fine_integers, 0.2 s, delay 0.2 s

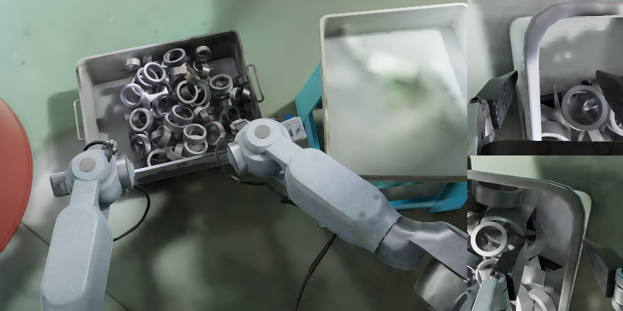R 556 -23 86, 42 7 -91, -88 -23 -42, 55. L 541 252 79, 41 2 -91, 91 8 41, 73. Camera 105 61 1195, 36 -5 -93, -15 -99 0
55583,-2325,8608,-22043,17175,-4215,5514,54137,25199,7874,19033,20743,4257,7284

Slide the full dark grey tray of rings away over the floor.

58242,-2135,10621,-21676,16871,-4738,5249,56356,25493,9520,18738,20533,4760,7143
